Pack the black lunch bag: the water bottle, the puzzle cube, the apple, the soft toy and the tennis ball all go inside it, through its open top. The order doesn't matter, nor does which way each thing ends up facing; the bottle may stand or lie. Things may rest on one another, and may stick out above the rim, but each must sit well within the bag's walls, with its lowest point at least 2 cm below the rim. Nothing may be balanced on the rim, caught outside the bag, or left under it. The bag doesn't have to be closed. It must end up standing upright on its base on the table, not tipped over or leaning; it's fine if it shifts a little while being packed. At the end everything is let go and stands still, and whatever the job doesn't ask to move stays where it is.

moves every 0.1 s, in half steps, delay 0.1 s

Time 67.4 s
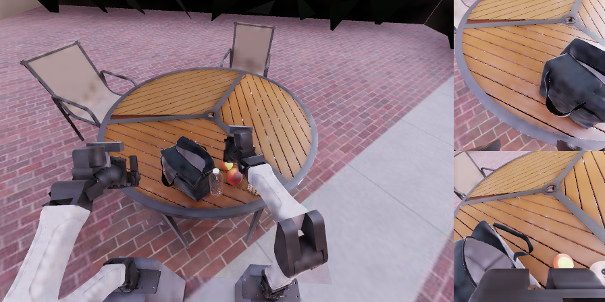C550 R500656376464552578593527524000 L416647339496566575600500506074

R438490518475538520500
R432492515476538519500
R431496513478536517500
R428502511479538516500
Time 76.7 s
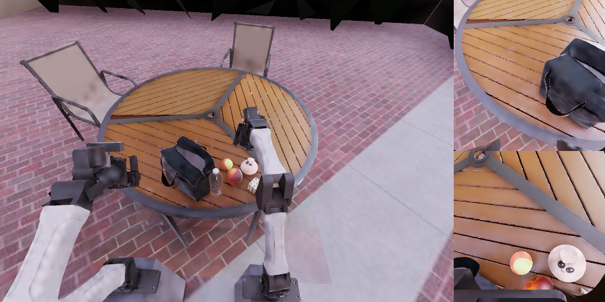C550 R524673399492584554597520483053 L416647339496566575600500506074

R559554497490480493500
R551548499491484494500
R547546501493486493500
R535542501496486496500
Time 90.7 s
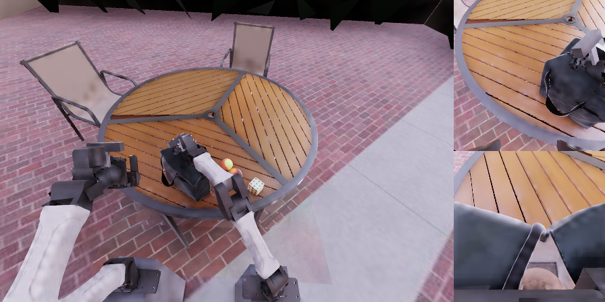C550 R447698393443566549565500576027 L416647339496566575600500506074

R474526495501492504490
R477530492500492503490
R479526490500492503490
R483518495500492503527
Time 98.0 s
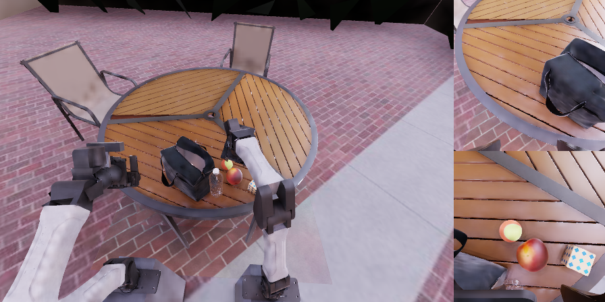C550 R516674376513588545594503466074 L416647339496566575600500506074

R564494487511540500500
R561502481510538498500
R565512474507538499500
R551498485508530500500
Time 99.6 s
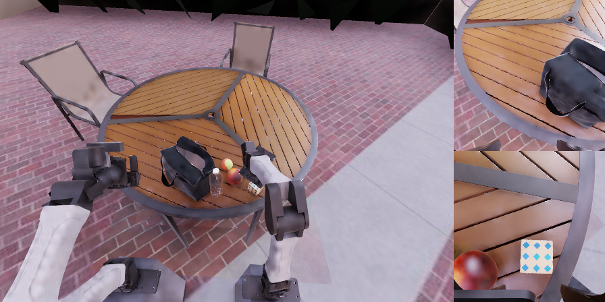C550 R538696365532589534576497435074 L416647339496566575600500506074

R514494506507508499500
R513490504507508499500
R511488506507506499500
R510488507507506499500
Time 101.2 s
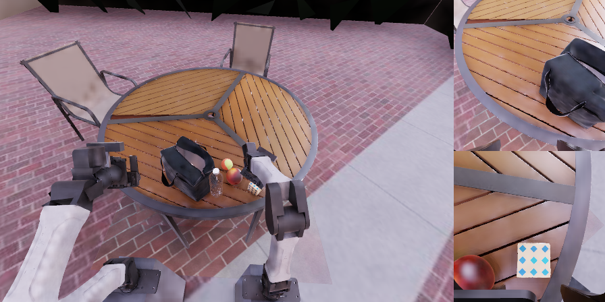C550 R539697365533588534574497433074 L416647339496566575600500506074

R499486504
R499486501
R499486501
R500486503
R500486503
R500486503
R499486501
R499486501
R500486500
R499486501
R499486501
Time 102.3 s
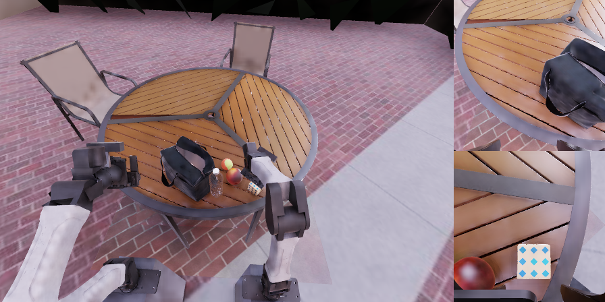C550 R540697366534588534574498432074 L416647339496566575600500506074

R506514506500502500500
R513544510
R514558508494502500500
R520578500490500499500
R517582500489500500500
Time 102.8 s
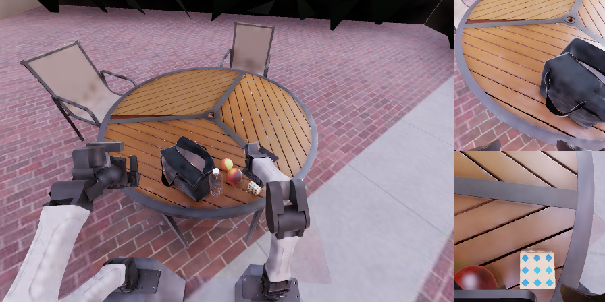C550 R541700369534587537572501431074 L416647339496566575600500506074

R514574500492498500500
R507554496492498500500
R503548494492496500500
R503546494492496500500
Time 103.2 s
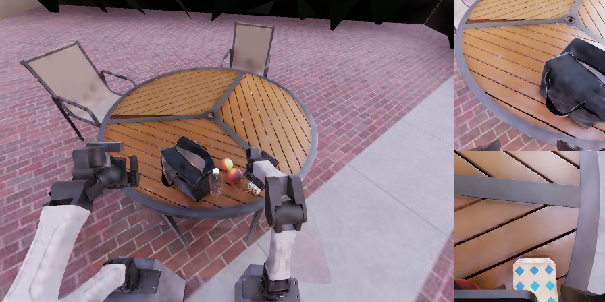C550 R544708370535587536571501429074 L416647339496566575600500506074

R504548496492494500500
R506548491489494500500
R503542491490494502500
R498534490490494502460
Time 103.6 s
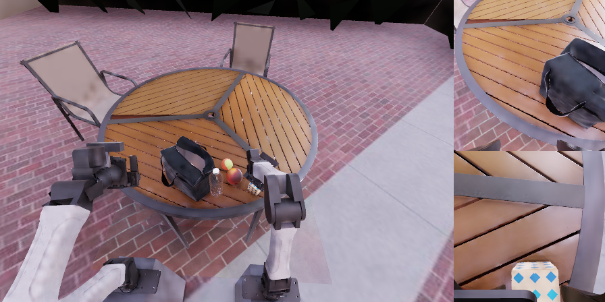C550 R545711371535587536571501429074 L416647339496566575600500506074

R496528490493494501460
R496526490493494501460
R494526489490496502460
R494526489492496503460
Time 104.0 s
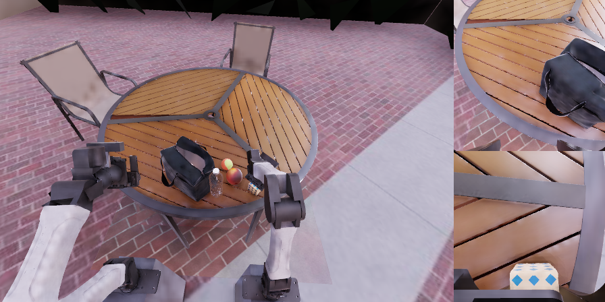C550 R545712371535587536571500430055 L416647339496566575600500506074

R496526490493496501460
R496516493493496501490
R497506494496496501490
R497506494
R497506494
R497506494
R497506494
R497506494
R497506494
R497506494
R497506494
R497506494
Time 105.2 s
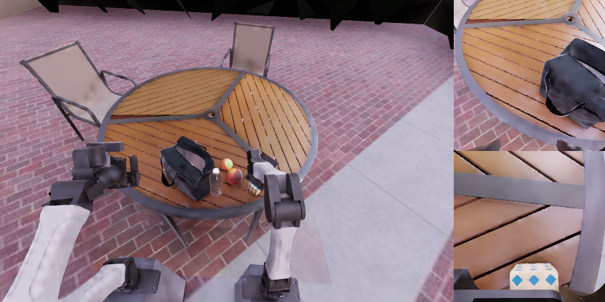C550 R545712371535587536571500430055 L416647339496566575600500506074

R497506494
R497506494
R497506494
R499506496
R499506496
R492464514507498501490
R482424533516496501490
R468390533516494504490
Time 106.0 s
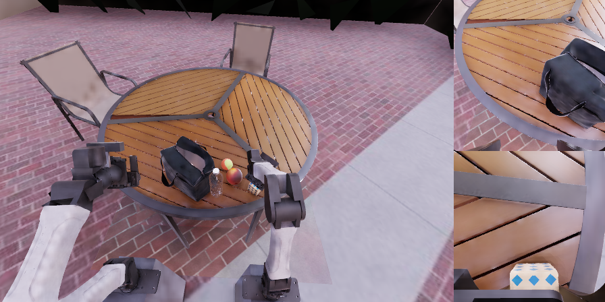C550 R545712370534587535572499431055 L416647339496566575600500506074

R458360540520494505490
R464370551527498507490
R450356554530496507490
R441348540524496507490
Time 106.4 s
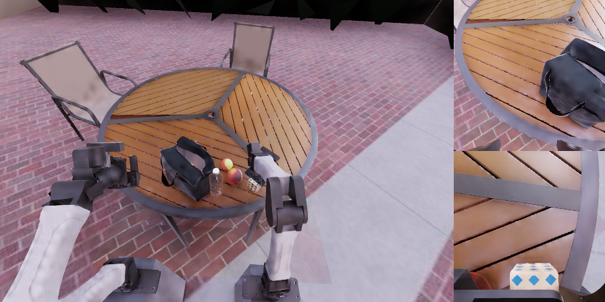C550 R543700371532588534574500432055 L416647339496566575600500506074

R423354542520496508490
R435380549527498510490
R427394552526500511490
R417398542520500511490
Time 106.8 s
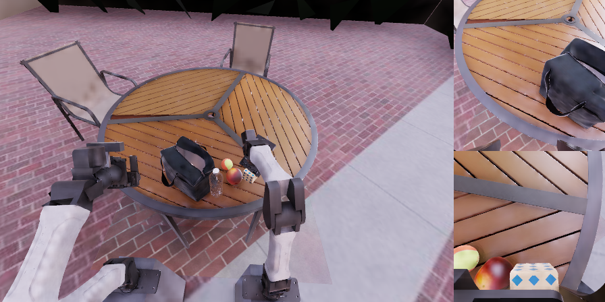C550 R535685374528589537577502436055 L416647339496566575600500506074

R394380551524500512490
R376384558531498517490
R372394548531498517490
R370408538530500518490
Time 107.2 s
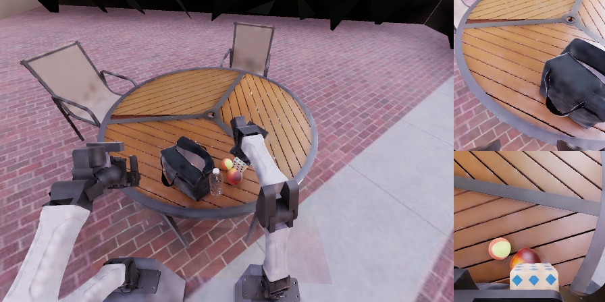C550 R520668379522586545579511440055 L416647339496566575600500506074

R366416531530500518490
R376434521527502515490
R388450514524502515490
R402462508521504513490
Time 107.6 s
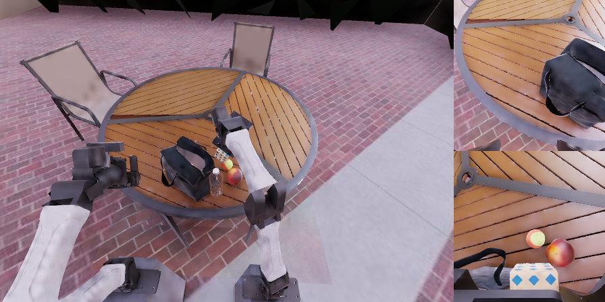C550 R500657382512582555581524446055 L416647339496566575600500506074

R432472509517508508490
R431478505517508508490
R422480499517508508490
R409482495517506511490
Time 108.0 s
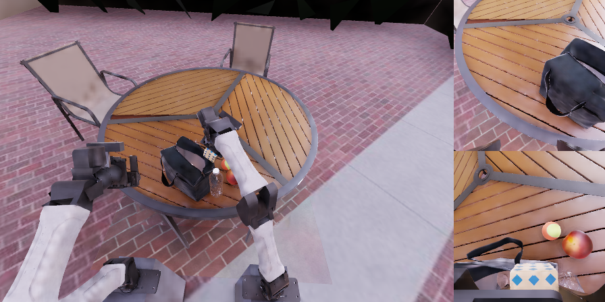C550 R489655380508580559581529449055 L416647339496566575600500506074

R422482499516506510490
R424492501516508510490
R424500506516510510490
R414508505516508510490
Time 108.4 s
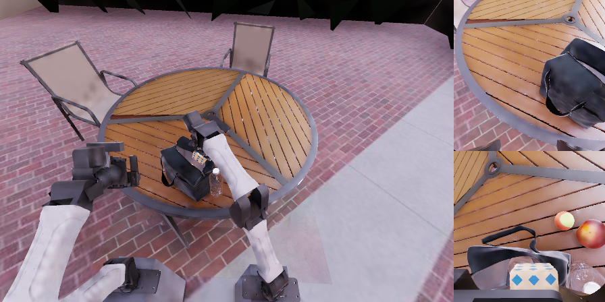C550 R477656378505579561581532451055 L416647339496566575600500506074

R428504505516508510490
R438518509511508508490
R451534516509510506490
R454562519504510501490
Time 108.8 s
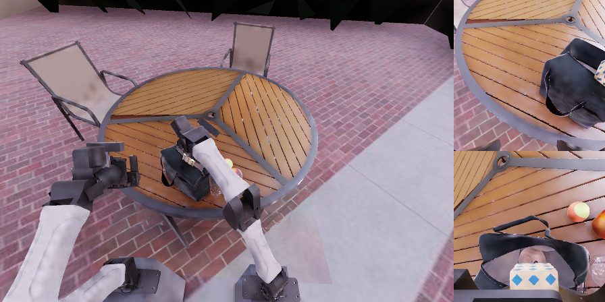C550 R467659377502577563580536453055 L416647339496566575600500506074

R458562515501508499490
R461568512500508497490
R463568520503508497490
R466558526506510500490
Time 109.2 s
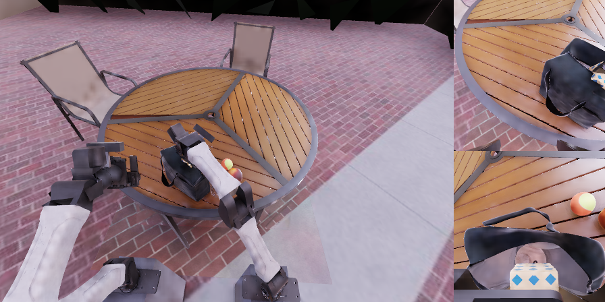C550 R463672379505580560581533451055 L416647339496566575600500506074

R476562519503510497490
R483562511501510493490
R487562507501508493490
R487546507504508493490
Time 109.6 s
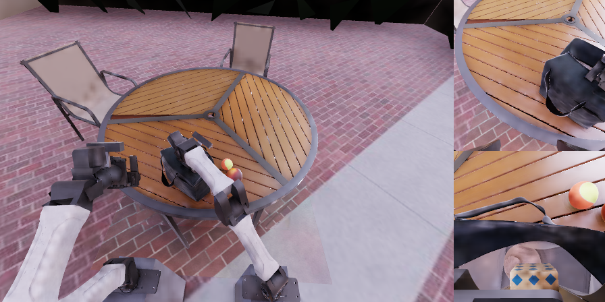C550 R462685380510582556581526448055 L416647339496566575600500506074

R492554503503508491490
R496566501501508490490
R496570499500508489490
R497570503500510492490
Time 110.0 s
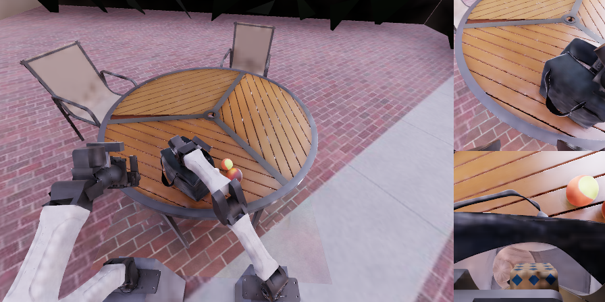C550 R463693381514583554582521447055 L416647339496566575600500506074

R496560507504510496490
R494548509506512500490
R499540507504512499490
R497528509506510500490
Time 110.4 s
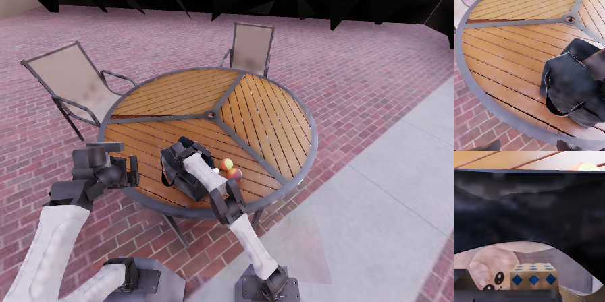C550 R464702380517584551581518445055 L416647339496566575600500506074

R493524516507512504490
R493520518507512507490
R490520518507514510490
R490518516504512510490
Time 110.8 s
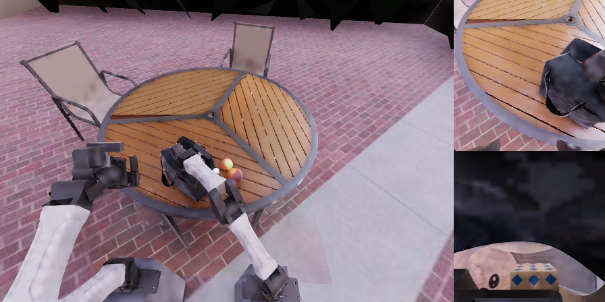C550 R463705381516584551580519443055 L416647339496566575600500506074

R494510511504512507514
R499502510504510504513
R497500509506508503512
R497500509506508503500
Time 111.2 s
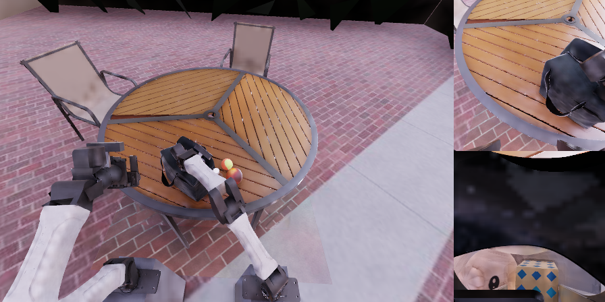C550 R463706381516584551579520442067 L416647339496566575600500506074

R497500509506508503500
R497500509506508503500
R497500509506508503500
R497500509506506503500
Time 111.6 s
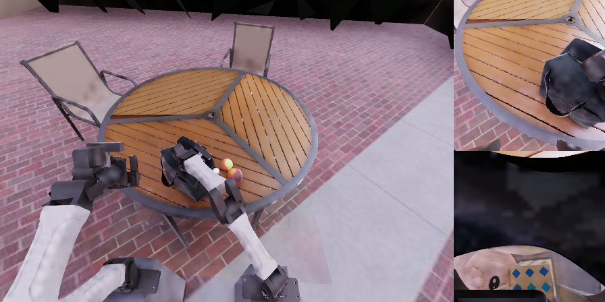C550 R463706381516584551578521441067 L416647339496566575600500506074

R497500509504506501500
R501500504
R500498506
R500498506
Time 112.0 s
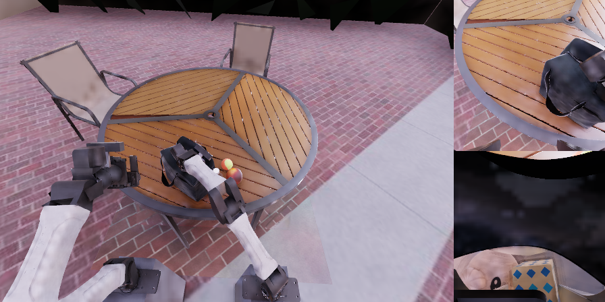C550 R463706382516584552577522440067 L416647339496566575600500506074

R500498506
R500498506
R500498506
R500498506
R500498506
R500496506
R500498506
R497498506
R497498506
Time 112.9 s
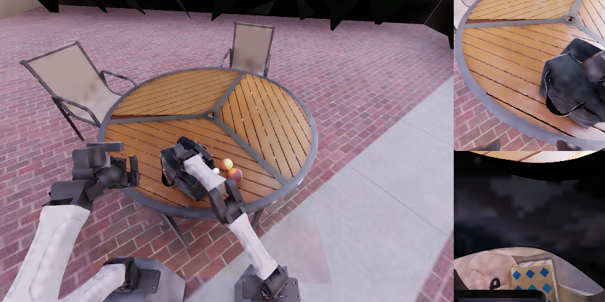C550 R463706382517584552577522440067 L416647339496566575600500506074

R497498506
R496498504
R496498504
R497498503
hold
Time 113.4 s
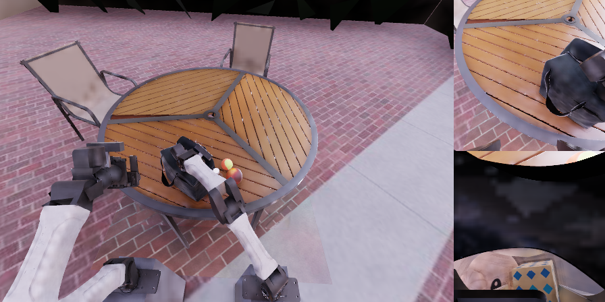C550 R463706382517584552576522440067 L416647339496566575600500506074

hold
R486458509509498506500
R476414513514496511500
R456384516523492517500
R439362516529488522500
R445348516530488524500
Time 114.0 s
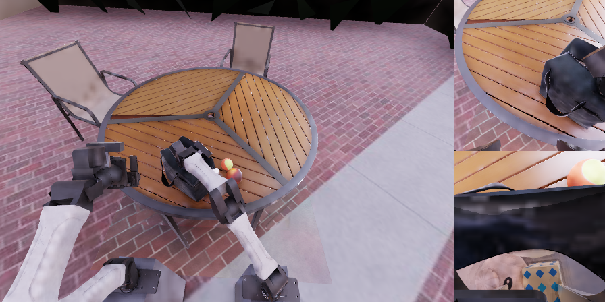C550 R461701385514582556576527441067 L416647339496566575600500506074

R453364508526488520500
R456348508527488521500
R494342506523490517508
R527334504520494514508
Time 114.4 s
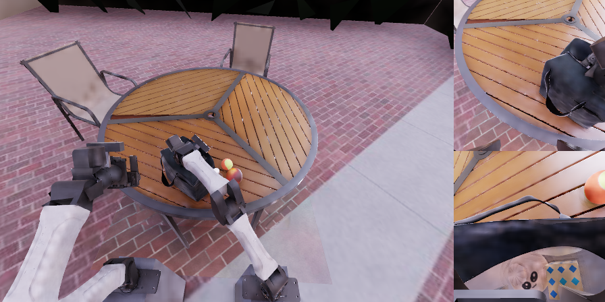C550 R457689388507577563575538445069 L416647339496566575600500506074

R525360497514494511500
R540360491511486508500
R551366491509480503500
R566382489503470497500
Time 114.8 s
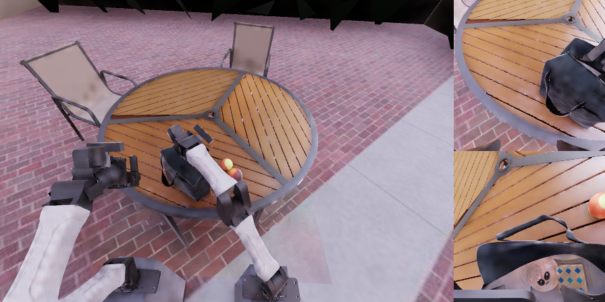C550 R460672388502573568574545450074 L416647339496566575600500506074

R575392492503462494500
R568402494504460496500
R572428495501454493500
R571458499497450492500
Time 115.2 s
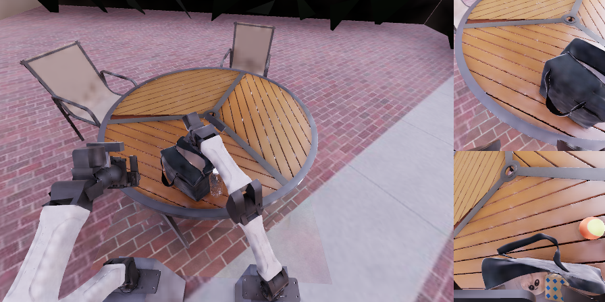C550 R473660390497574568581542458074 L416647339496566575600500506074

R557478499496452490500
R548504502493456490500
R540522502491456492500
R537540505489456492500
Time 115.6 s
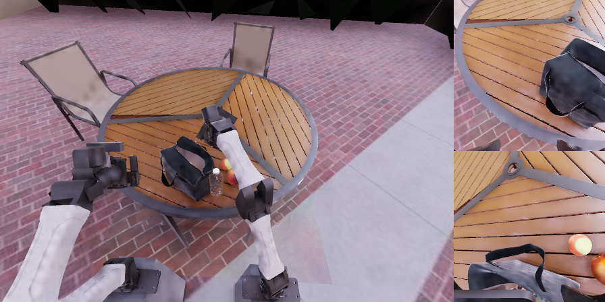C550 R485659393489576564588537471074 L416647339496566575600500506074

R525538503490464493500
R534552505490464493500
R540554505491462492500
R554556508491458492500
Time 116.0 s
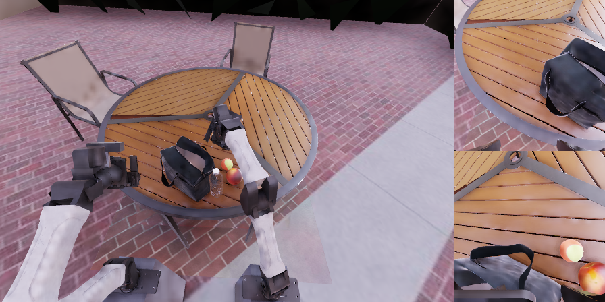C550 R492664396483579559593533482074 L416647339496566575600500506074

R541544504493466493500
R534558502491468494500
R530572498491468494500
R533586498489468494500
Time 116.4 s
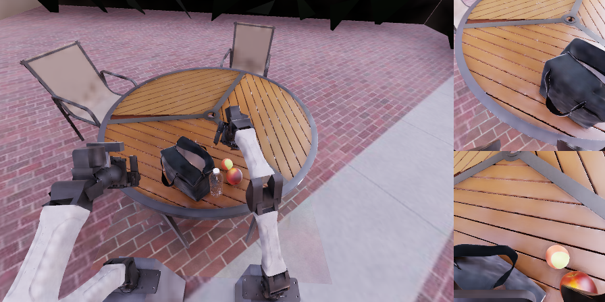C550 R501670398479581555595530493074 L416647339496566575600500506074

R527574493489474494500
R535566498497476494500
R535556501504478496500
R531546491503478497500
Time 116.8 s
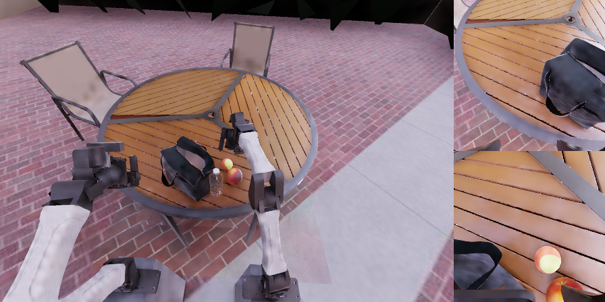C550 R507683399476583550596527501074 L416647339496566575600500506074

R520524488504482499500
R506504494506486500500
R497496492504488501500
R494492494506490503500
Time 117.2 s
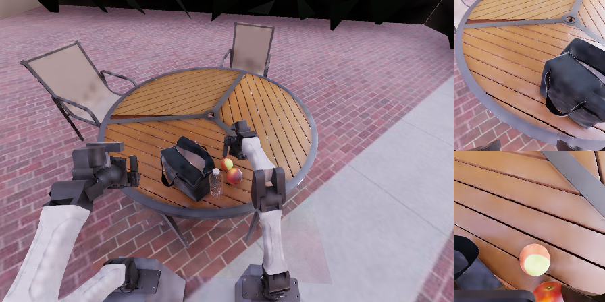C550 R511693399476585547597525505074 L416647339496566575600500506074

R496496493503492503500
R497498492501492501500
R497498494501494501500
R497504494501494501500
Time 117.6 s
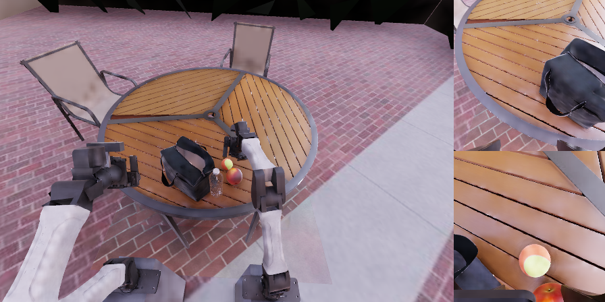C550 R511694399475585547597525506074 L416647339496566575600500506074

R499510493501494501500
R498510490500494500500
R498504490499494501500
R499496493501494501500
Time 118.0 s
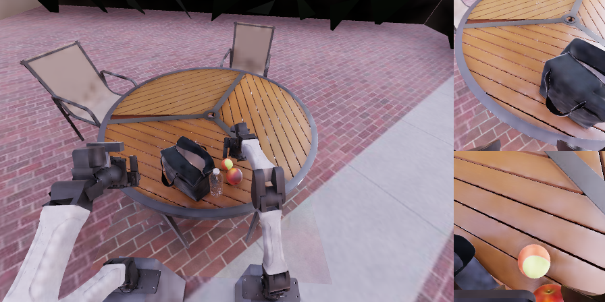C550 R511696399475585547597525506074 L416647339496566575600500506074

R497496494501494501500
R499496493501494501500
R497496494501494501500
R499496493501494501500
R499496493501494501500
R497496492501494501500
R499496493501494501500
R499494493501494501500
R497494494501494501500
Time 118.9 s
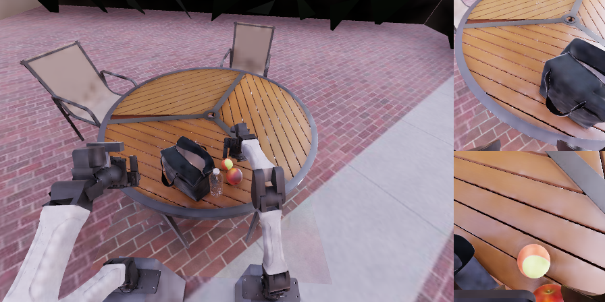C550 R511696399475585547597525506074 L416647339496566575600500506074

R497494494501494501500
R497494494501494501500
R497494494501494501500
R497494494501494501500
R497494494501494501500
R499492496
R499488499
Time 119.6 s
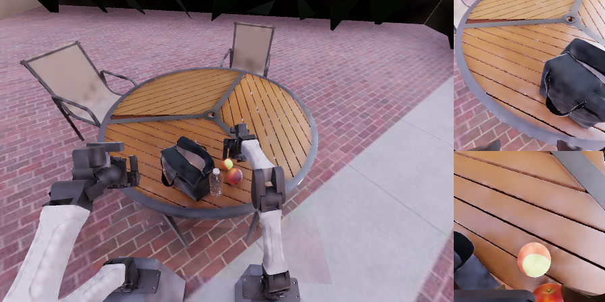C550 R510697398474585546597525508074 L416647339496566575600500506074

R500486500
R500486500
R500486500
R500484500
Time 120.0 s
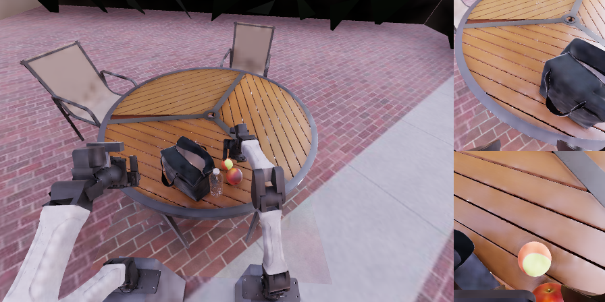C550 R510697398474585545596525509074 L416647339496566575600500506074

R500484503
R500484503
R500484503
R489504511
R479524521501498501500
R472546526503498503500
R466564529
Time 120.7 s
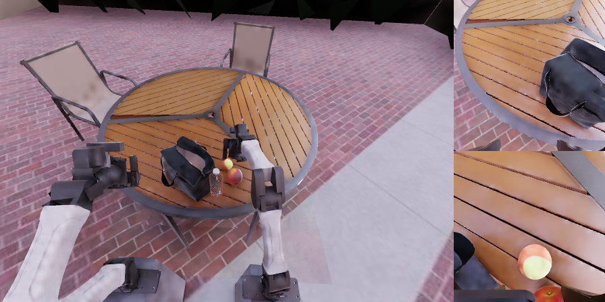C550 R510698400473584547596525509074 L416647339496566575600500506074

R472554514
R472548512
R470536519
R472534523504498501500
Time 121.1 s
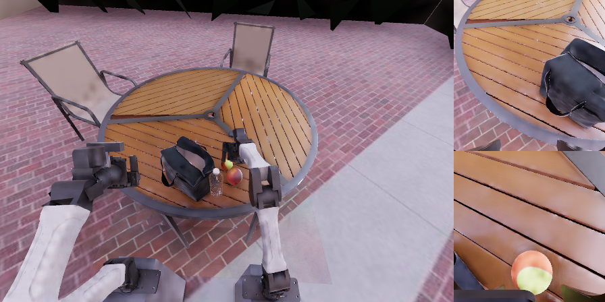C550 R509707402473585546596525510074 L416647339496566575600500506074

R475526517
R476526513
R478522514
R476520516
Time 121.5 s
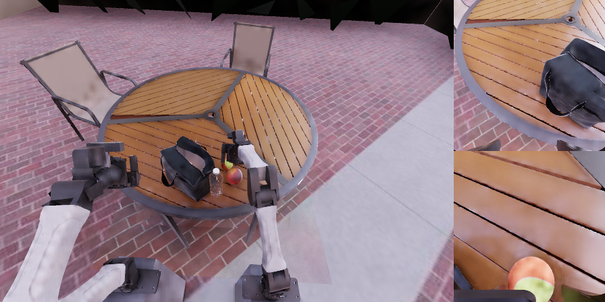C550 R508711403473585546596525510074 L416647339496566575600500506074

R476520513
R477514509501500501460
R479508507501500501460
R480504509501500501460
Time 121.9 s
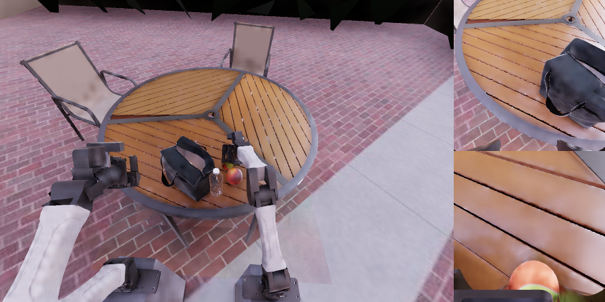C550 R507714404473585546596525510062 L416647339496566575600500506074

R482504507501500501460
R482504507501500501460
R482504507
R487504504
R493502501500502500490
R496500499
R499500499
hold
R496500499
R494500497
R496500499
R496500499
R496500499
R494500497
R494500497
R496500499
R496500499
R496500499
R494500497
R494500497
R496500499
R496500499
R496500499
R496500499
R496500499
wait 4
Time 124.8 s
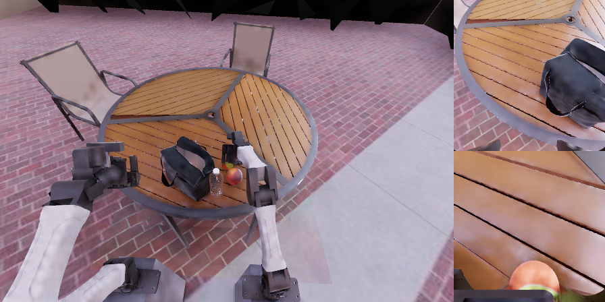C550 R507714404473584546596525510061 L416647339496566575600500506074

R494458511507502501490
R492414523513502504490
R473382524516504507490
R455352532518506510490
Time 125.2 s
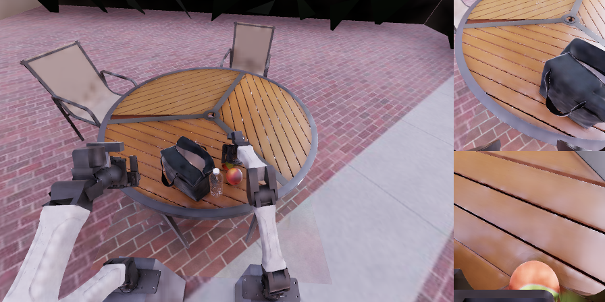C550 R507713403473585545596526509061 L416647339496566575600500506074

R457364533521506510490
R451350525523510514490
R453344508519516518490
R452322501519524521490
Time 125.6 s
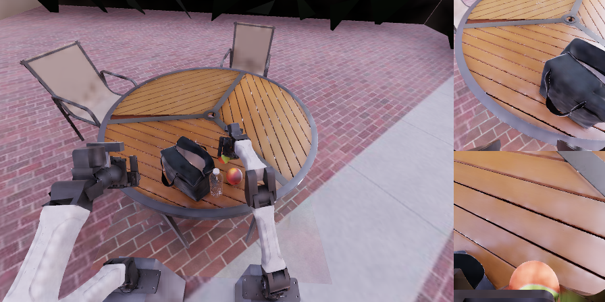C550 R501700405471583549595529506061 L416647339496566575600500506074

R462342507521518518490
R456328505524520521490
R452326495521524524490
R465362496516520518490
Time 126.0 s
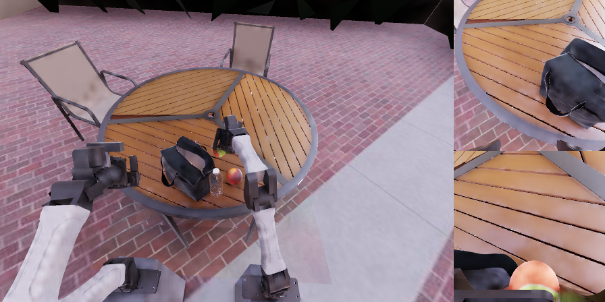C550 R495683404470578555593537498061 L416647339496566575600500506074

R456348491519522521490
R445342479517526522490
R432330467516530527490
R446352478520524522490
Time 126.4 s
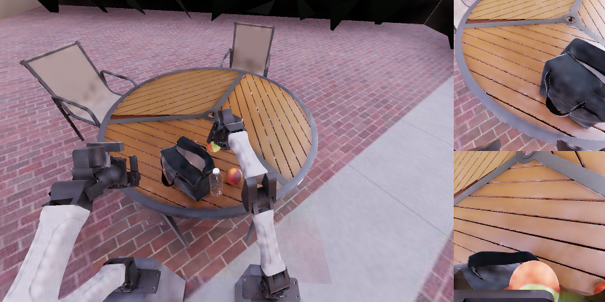C550 R488670401471575559589543488061 L416647339496566575600500506074

R445382474516522521490
R447418468509524517490
R444446462502526516490
R435476461497524514490
